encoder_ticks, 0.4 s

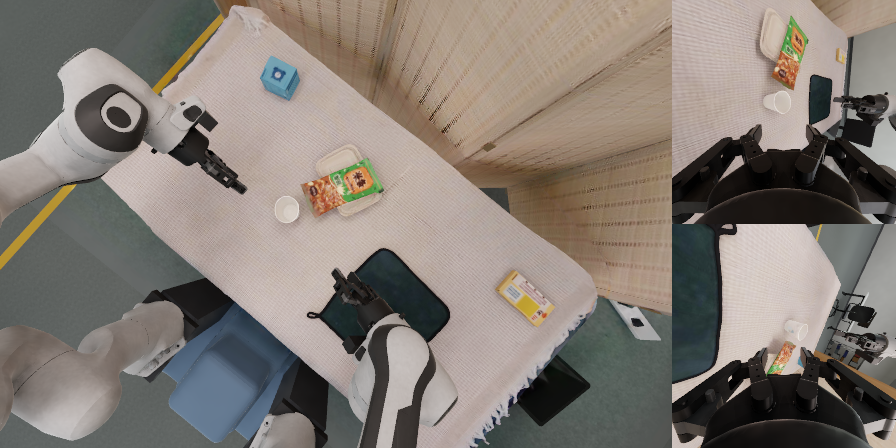R joints 8 4 -1 -143 79 132 69, 468 -62 175, 15 76 -64, -23 65 72, 52. L joints 9 7 11 -129 -44 111 6, 477 281 202, -1 -68 -74, -8 -73 67, 70. Camera 526 10 877, 4 4 -100, 64 -77 -1
2144,2090,2033,418,2941,3547,2829,52,2149,2132,2178,580,1548,3306,2119,70

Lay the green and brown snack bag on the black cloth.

2173,2242,2087,478,3368,3563,2759,52,2175,2286,2155,627,1280,3329,2143,70
